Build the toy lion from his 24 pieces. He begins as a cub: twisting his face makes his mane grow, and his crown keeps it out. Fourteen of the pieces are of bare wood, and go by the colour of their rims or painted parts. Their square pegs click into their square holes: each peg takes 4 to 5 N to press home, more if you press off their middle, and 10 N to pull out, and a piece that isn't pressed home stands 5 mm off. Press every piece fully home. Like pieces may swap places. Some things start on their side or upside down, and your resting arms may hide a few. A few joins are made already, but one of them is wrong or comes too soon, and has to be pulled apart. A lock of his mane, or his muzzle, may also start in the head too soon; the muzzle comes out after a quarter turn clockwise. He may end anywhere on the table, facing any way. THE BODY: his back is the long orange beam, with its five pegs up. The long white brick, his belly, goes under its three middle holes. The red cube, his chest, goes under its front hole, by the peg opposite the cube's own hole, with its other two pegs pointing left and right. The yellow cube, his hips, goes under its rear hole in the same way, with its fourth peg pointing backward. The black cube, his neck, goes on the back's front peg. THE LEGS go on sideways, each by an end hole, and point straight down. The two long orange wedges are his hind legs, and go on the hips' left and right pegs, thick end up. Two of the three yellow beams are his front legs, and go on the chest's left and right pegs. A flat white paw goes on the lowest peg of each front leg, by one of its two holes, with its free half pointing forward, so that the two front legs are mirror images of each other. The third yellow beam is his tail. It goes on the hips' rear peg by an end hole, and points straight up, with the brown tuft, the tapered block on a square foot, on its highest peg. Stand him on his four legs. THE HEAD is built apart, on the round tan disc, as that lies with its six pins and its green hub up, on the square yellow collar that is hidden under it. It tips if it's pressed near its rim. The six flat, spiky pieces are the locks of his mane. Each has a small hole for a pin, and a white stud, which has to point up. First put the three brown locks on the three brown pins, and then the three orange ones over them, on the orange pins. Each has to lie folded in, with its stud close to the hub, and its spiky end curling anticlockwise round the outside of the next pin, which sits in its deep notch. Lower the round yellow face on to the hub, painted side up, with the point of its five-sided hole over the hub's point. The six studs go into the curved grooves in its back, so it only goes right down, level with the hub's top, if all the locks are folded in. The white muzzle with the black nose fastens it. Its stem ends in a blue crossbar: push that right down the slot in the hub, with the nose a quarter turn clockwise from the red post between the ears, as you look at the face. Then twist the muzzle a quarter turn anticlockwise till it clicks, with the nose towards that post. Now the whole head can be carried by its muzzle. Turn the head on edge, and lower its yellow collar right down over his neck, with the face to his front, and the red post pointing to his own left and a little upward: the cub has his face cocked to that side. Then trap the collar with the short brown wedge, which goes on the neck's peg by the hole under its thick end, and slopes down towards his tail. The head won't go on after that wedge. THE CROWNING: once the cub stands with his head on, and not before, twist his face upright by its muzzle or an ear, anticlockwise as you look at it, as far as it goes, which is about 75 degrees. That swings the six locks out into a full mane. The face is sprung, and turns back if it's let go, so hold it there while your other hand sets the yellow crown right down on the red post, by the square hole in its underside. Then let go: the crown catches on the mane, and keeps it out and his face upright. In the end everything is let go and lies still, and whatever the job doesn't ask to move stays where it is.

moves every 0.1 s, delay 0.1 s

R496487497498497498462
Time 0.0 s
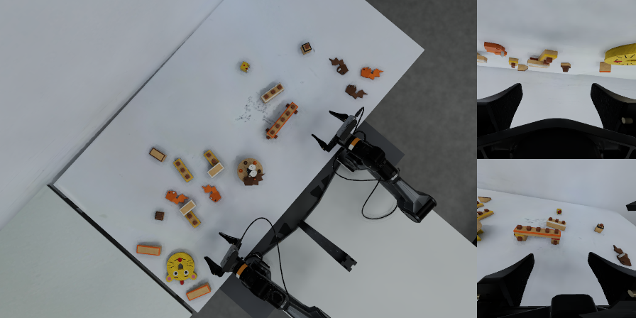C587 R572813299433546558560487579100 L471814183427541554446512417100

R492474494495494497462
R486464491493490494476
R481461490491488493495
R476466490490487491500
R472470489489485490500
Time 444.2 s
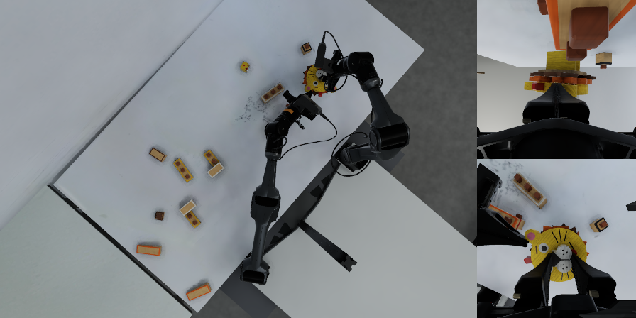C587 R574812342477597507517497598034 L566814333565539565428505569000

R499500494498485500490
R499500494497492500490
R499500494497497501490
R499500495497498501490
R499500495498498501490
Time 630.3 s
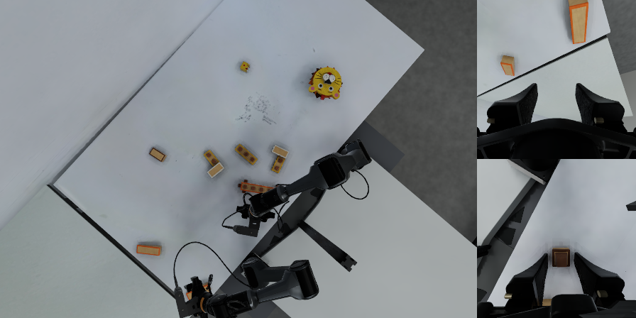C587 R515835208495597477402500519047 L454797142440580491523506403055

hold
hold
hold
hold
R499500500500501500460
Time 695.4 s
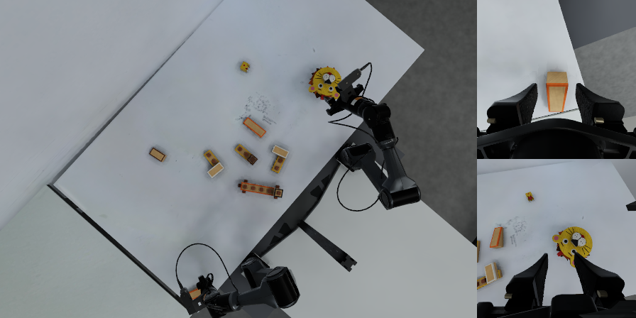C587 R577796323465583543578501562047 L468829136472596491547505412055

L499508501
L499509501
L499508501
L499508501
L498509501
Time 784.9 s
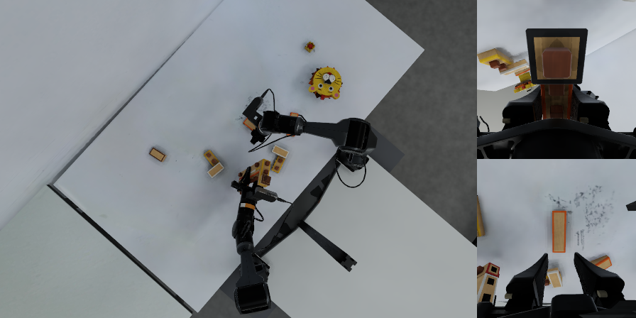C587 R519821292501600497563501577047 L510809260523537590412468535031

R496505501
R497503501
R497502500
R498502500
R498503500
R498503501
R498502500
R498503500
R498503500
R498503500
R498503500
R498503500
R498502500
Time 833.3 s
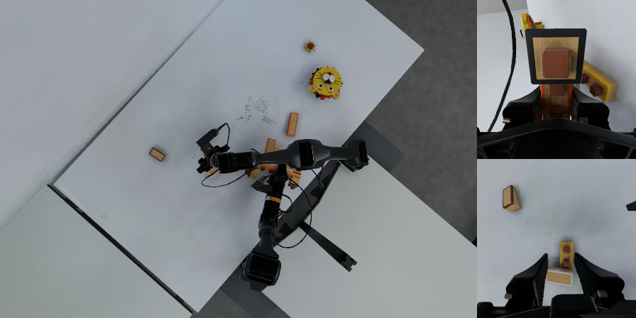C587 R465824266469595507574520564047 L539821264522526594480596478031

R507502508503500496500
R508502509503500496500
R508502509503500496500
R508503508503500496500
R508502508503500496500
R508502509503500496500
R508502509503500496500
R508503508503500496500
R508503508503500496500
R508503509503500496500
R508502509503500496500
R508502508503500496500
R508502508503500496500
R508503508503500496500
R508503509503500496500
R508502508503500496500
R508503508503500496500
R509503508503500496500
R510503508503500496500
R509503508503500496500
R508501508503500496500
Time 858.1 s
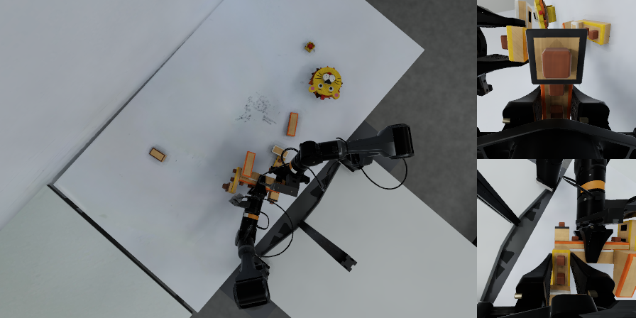C587 R537803240471587461406481528031 L518811251523516596479597489031

R500499502 L499503499
R500499502500501498490 L499503499
R499499503 L499503499
R499499503 L499503499
R499500502 L499503499
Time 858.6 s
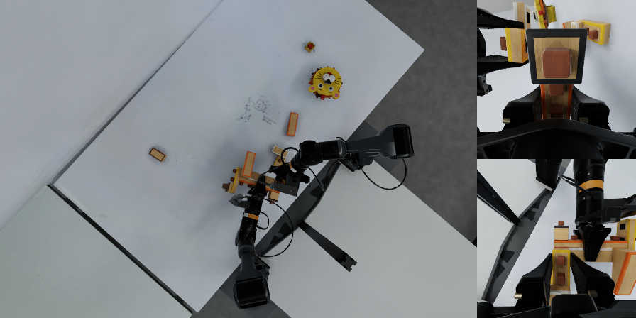C587 R537803240472588461406482528031 L518811251523516596479597489031

L499503499
L499503499
L499503499
L500503499
L500502500
L500502499
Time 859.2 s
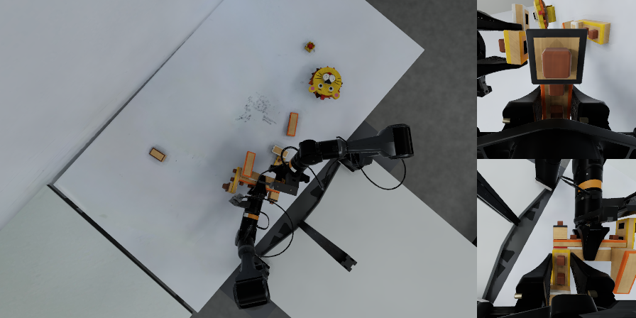C587 R537802241472588461406482529031 L518811251523516596478597489031

L499502499
L499502500
L500502500
L500502499
L500502499
L500502500
L500502500
L500502499
L499502499
L499502500
L500502499
L500502499
L500502500
L500502500
L500502499
L499502499
L499502500
L500502500
R500502500500500499490 L500502499
R500504500 L500502499
R500505500500500498490 L500502499
R500505499 L500502499
R500505499500500498490 L499502500
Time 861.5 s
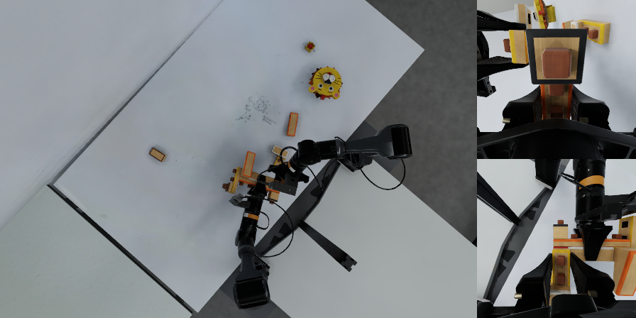C587 R537804241473588461406484529031 L518811251523516596478597489031

R500505499 L499502500
R500505499500500498490 L500502499
R500505499
R500505499
R500504500
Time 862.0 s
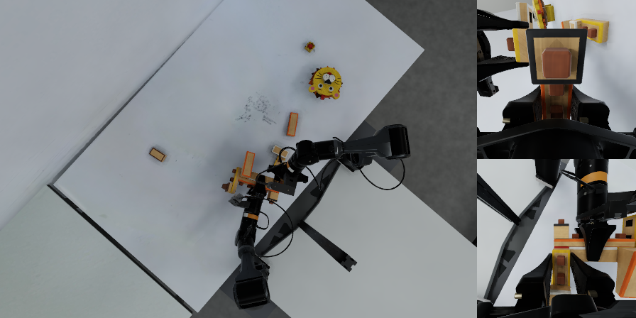C587 R537805241475589461405486529031 L518812251523516596478597489031

R501503500
R501503500
R501502500
R501502500
R501503500
R501503500
R501502500
R501502500
R501503500
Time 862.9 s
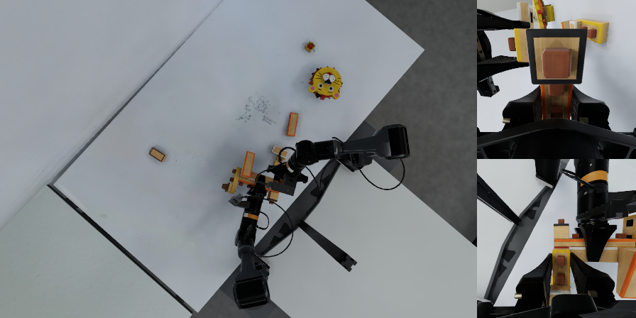C587 R537805241475589461405486529031 L518812251523516596478597489031

R501503500
R501503500
R501502500
R501502500
R501502500
R501502500
R501502500
R501502500
R501502500
R501502500
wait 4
R500502500 L500499502
R499502500499501500490 L500498502
R500507501 L501490504503500499490
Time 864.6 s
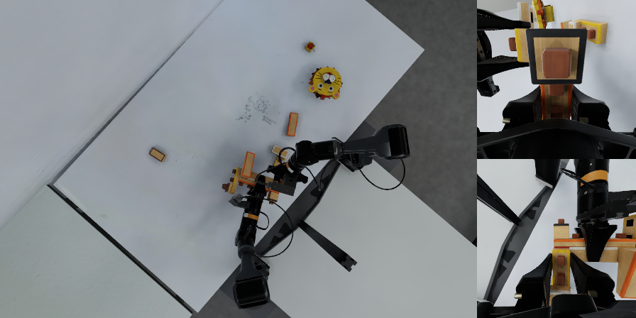C587 R537806240475589461405486529031 L518812251523517596478597488031

R500511503499500499490 L501484505506500497490
R501511503 L501482506506500496490
R501513503500499498490 L502477507508500495490
R502515503501499497490 L502473507510500494490
R502514503501499497490 L502473507510500494490
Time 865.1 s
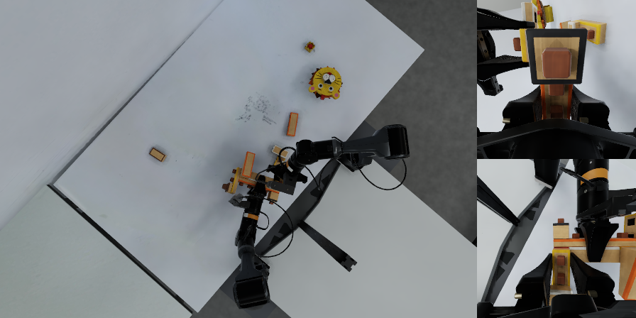C587 R536807240474588459406486530031 L518813251523517596478597488031

R502516503501499496490 L503470507511500493490
R502518503501499496490 L503466508512500492490
R503518503502499496490 L503466508512500492490
R503519504502500496490 L503463508513500491490
R503520504502499496490 L504459509515500490490
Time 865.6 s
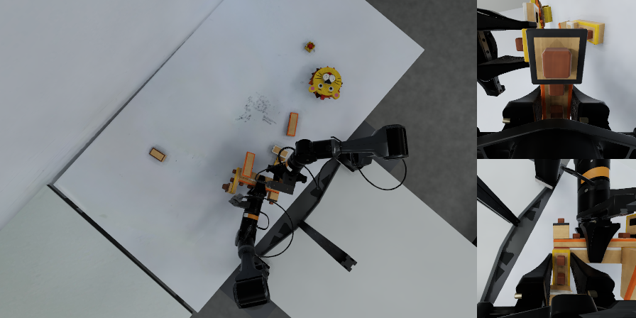C587 R536808240474587458405486530031 L518813251523518596477597487031

R504520504502499496490 L504458509515500490490
R504519504502499496490 L504458509515501490490
R503518504502500496490 L504458509515501490490
R503517504503500496490 L503457509515500489490
R503517504503500496490 L503457509515500489490
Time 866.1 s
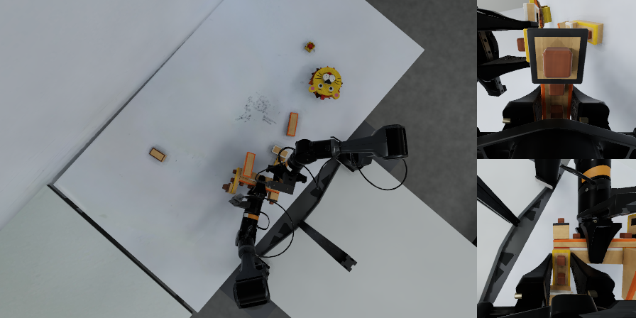C587 R536809240474587458405486530031 L518813251523518596477596487031

R503517504502500496490 L503458509515501489490
R503517504503499496490 L503458509515501489490
R503517505503499496490 L503457509515500489490
R503517504502500496490 L503457509515500489490
R503517504503500495490 L503458509515501489490
R503517505503500496490 L503457509515501489490
R503516504503500496490 L503457509515500489490
R504516504503499496490 L503457509515500489490
R502514503501500497490 L503466508512500491490
R501512501500500498490 L502473507509500493490
R501512501 L502476507508500494490
R501507501501500499490 L501480506507500495490
R501503502 L501483505506500496490
R501500502 L501485505505500496490
R501498501502500499490 L501488504504500497490
R500495501 L500490503503500498490
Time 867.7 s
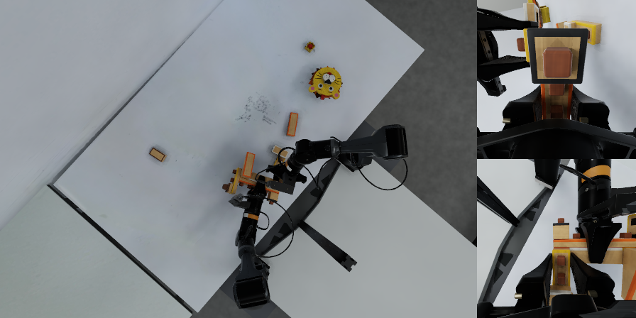C587 R536809240474587458406486530031 L518814250523519596477596486031

R500492501503500500490 L500493503
R499490502 L500496502501500499490
R499491502 L500496502
R499492502 L500497502
R499493501 L500497501
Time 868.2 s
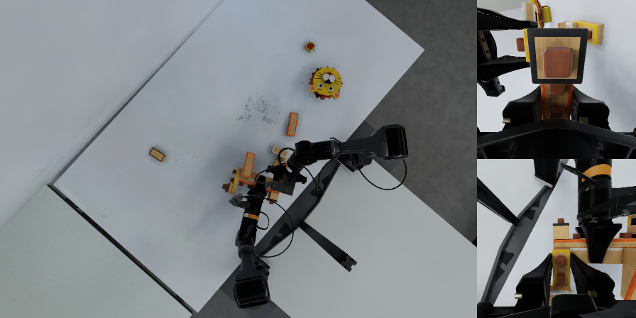C587 R536809240475588460406487530031 L518813251523518596478597487031

R499493501 L500497501
R499493501 L500498501
R499493501 L500498501
R499493501 L500498501
R499494501 L500498501
R499495501 L499498501
R499496501
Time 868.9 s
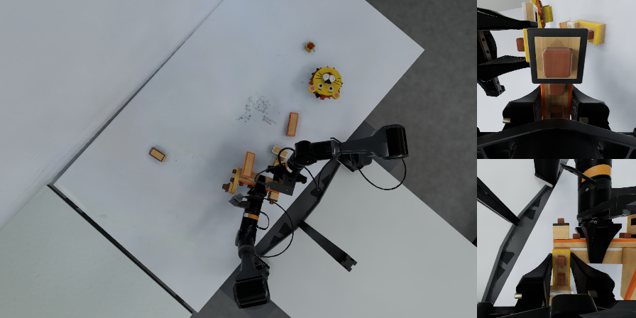C587 R536808240475588460405487530031 L518813251523517596478597488031

R499496500
R499497500
R499498500
hold
hold
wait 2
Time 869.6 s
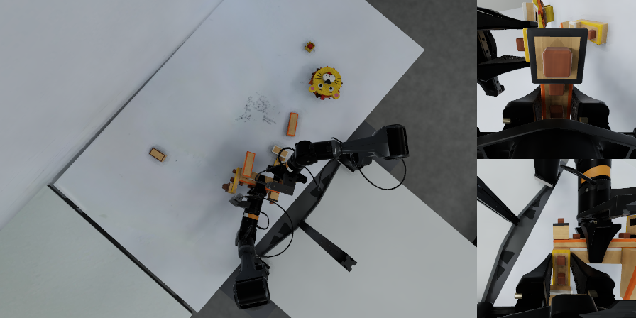C587 R536807240475588461405486530031 L518812251523517596479597488031

hold
R499497500 L500504500499500501490
R500495499 L500506499498500502490
R499494500 L499508498497500503490
R499493501500500502490 L499511497496500503490
R499494500 L499512497496500503490
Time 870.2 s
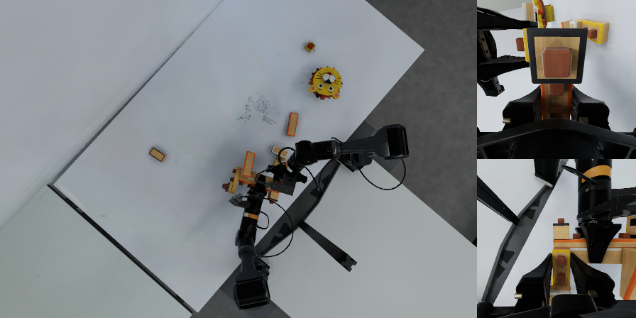C587 R536807241475589461405486529031 L518812251523517596478597488031

R499495500 L499512497496500503490
R499495500 L499512496496500503490
R499495500 L499513496496500503490
R499495500 L499513496496500503490
R499495500 L499513496496500503490
R499495500 L499513496496500503490
R499496500 L499513496495500503490
R499497500 L499513496495500503490
R499497500 L499513496495500503490
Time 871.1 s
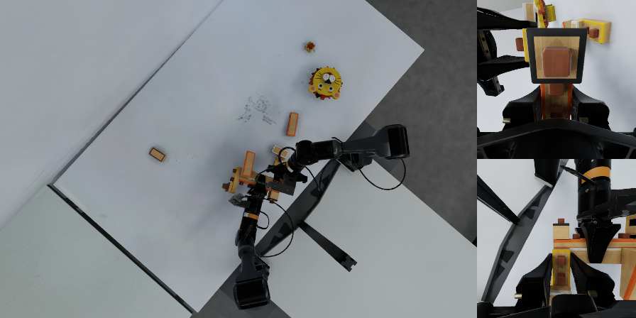C587 R536806241474589461405485529031 L518811252523516596478597489031

R499498500500500500490 L499512497496500503490
R500500501 L500512497496500502490
R500500501500500499518 L499512497496500503490
R500500501500500499518 L500512497495500503490
R500500501500500499514 L500512497495500502490
R502505499
R503508498 L501490504504500498490
R503508498 L501488504505500497490
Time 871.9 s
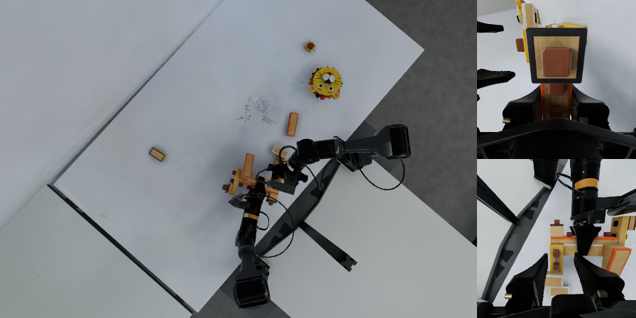C587 R536804242473588461406484529047 L517818249522526594474594480031

R502508498 L501488504505500497490
R502509498 L502488504505500497490
R502509498 L502488504505500497490
R502509498 L502488504505500497490
R502509498 L501488505505500497490
R502509498 L492491516503497496490
R502508498 L482495526500494494490
R502508498 L480495529500493494490
R502506498 L476497532499491493490
R502506498 L474499533498491493490
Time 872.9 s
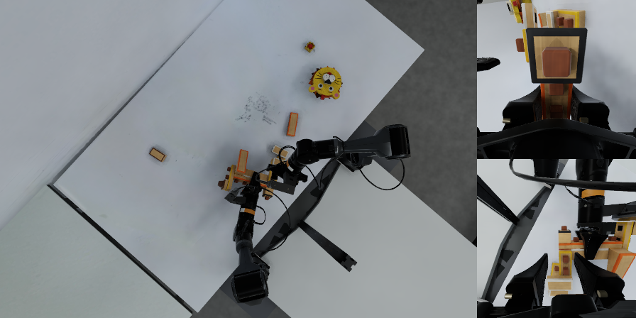C587 R536804242473588461406484529047 L512821254517530594477594474031

R502506499 L471501534498490492490
R502506499 L468501533498489492490
R502506499 L468502532498488492490
R502506499 L467502533497488492490
R502506499 L465499532499487492490
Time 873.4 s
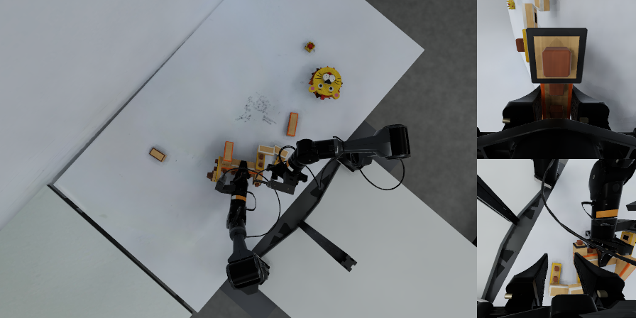C587 R536804242473588461406484529047 L499829264506541591487591460031

R502506499 L462496531500487493490
R502505499 L468492526502489494490
R504496503 L472476522507491499490
R505487508501501499500 L475460518511493503490
R506484509 L480456516513495504490
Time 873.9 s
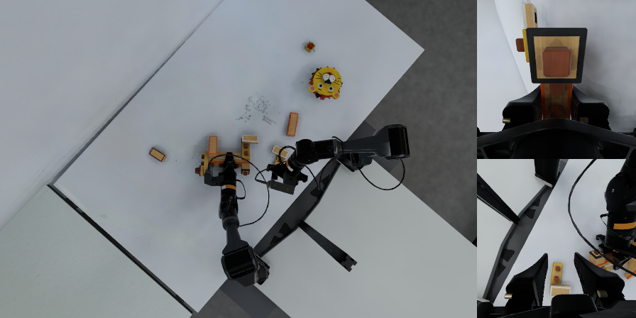C587 R537805242475589461405486529047 L488831270495546589494589454031

R505489510503502497500 L481447511515496506490
R503497510505503495500 L482441507517496508490
R501502510506504494500 L484441504517496508490
R500512511508505492500 L482450492516495508490
R499520511510506489500 L480458481514495507490
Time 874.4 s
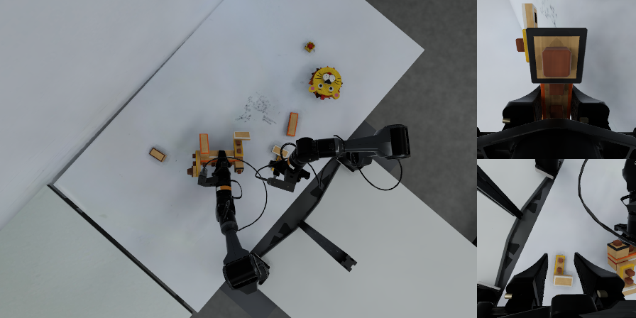C587 R539805246481593467405491531047 L480818271487535593486592463031

R499517509509504491500 L484467483512496504490
R498515509509504493500 L486474479511496502490
R498515509509504494500 L488480474510496501490
R498516509510505493500 L489484469509496502490
R497517510511506493500 L491485467509496502490
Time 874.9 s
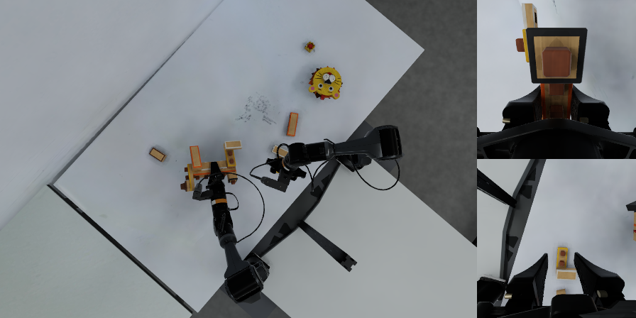C587 R539813250491598481407498536047 L473815260479531593484593466031

R497515510511505494500 L494485470509496501490
R497513509510504495500 L497484475509497501490
R497510507508503497500 L498483482509497501490
R497509506506503498500 L499482487509498502490
R497508504505502499500 L500481490509499502490
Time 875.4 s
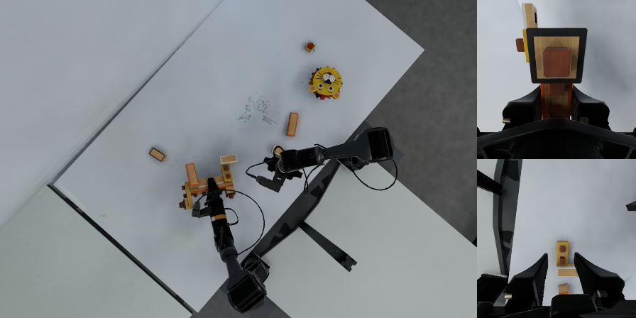C587 R539820254499600494409501542047 L470818246473530591486593465031

R497508503504502499500 L500481493509499501490
R497507503503501500500 L500481495509499501490
R497507502503501500500 L500482497508499501490
R498507502 L500482497508499501490
R499507502503501500500 L500482497508499501490
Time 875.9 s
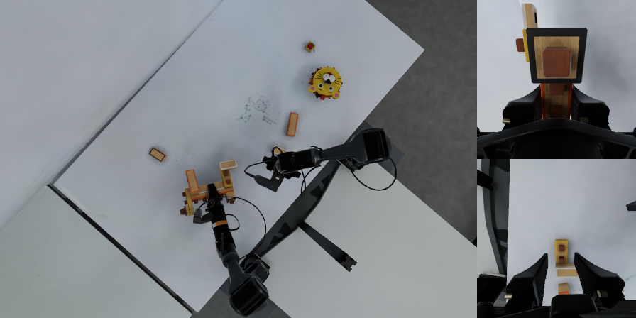C587 R539823255501600499410501544047 L470818240470530591487593465031

R499507502503501500500 L500482497509500501490
R499505501 L500481500509500502490
R498503500 L500481504508501502490
R499502500 L500481506508501501490
L500481506508500501490
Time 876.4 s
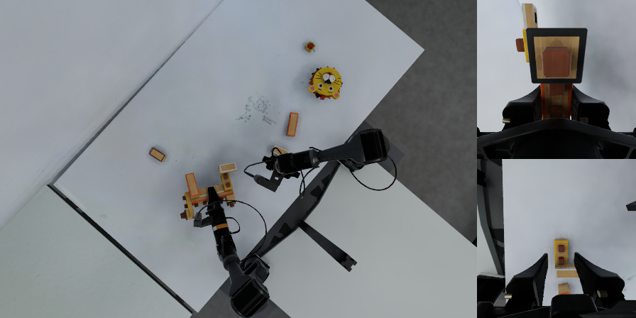C587 R539825256502600502411501545047 L470818238469529591487593466031

L500481506508500501490
L499481506508500501490
L499481506508500501490
L499481506508500501490
L499481506508500501490
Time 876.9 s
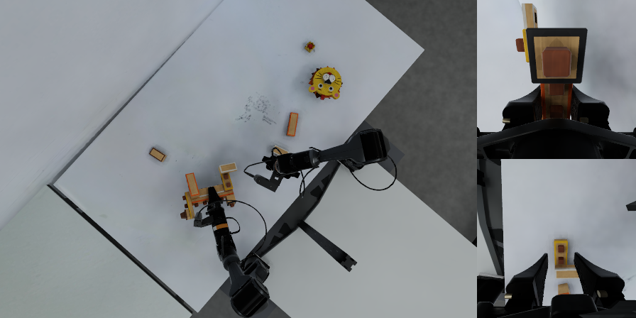C587 R539826256502600502411501545047 L470818238470529591487593466031

L499481506508500501490
L499484505507500501490
L499489504505500500490
L499493503
L498495502
